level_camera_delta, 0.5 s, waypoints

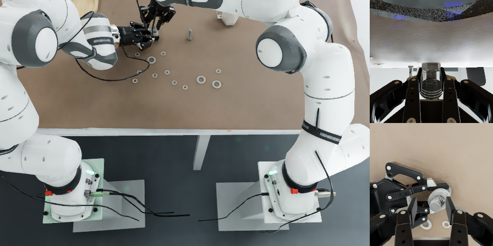R -114 917 777, -33 94 -12, 88 35 32, 47. L -109 965 776, 83 41 38, -42 -1 91, 31. Camera 985, 1 93 37, 100 -2 0

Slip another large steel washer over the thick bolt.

R516466493500503498511 L500507498499501501469
